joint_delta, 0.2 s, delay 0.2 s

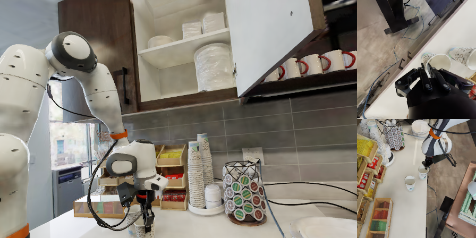R joints 1 13 2 -153 41 168 -16, 409 4 104, 6 14 -99, 36 92 16, 17. Camera 8 -613 461, 72 69 8, 70 -71 -10

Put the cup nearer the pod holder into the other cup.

R510480486493476487522489
